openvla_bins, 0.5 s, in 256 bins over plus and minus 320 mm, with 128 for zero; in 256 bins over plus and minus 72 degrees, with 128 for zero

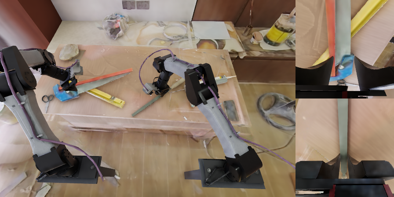R 80 -22 862, -25 71 66, -61 -64 47, 19. L -426 -79 819, 47 25 85, 29 86 -42, 60. Camera 759, -1 -49 -87

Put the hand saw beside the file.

128 99 94 130 148 167 0 128 128 128 128 128 128 177
